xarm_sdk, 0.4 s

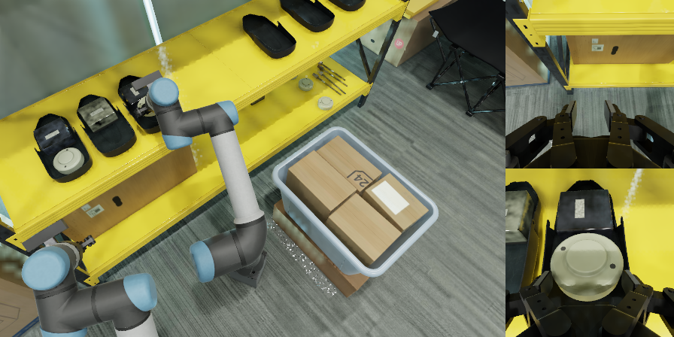R 428 -448 635, 54 -32 -78, -52 -86 0, 82. L 370 72 618, 43 -24 -87, -49 -87 0, 35. Camera -183 142 1503, 19 -48 -86, -93 -38 0
right.set_servo_cartesian([428.0, -448.4, 634.8, -179.9, -39.1, -31.2])
right.set_gripper_position(820)
left.set_servo_cartesian([369.7, 71.5, 618.3, -180.0, -29.8, -29.1])
left.set_gripper_position(349)

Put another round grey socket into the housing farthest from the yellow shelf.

right.set_servo_cartesian([434.5, -451.4, 599.4, -179.9, -39.0, -31.2])
right.set_gripper_position(431)
left.set_servo_cartesian([369.8, 71.5, 618.5, -179.9, -29.7, -29.1])
left.set_gripper_position(353)
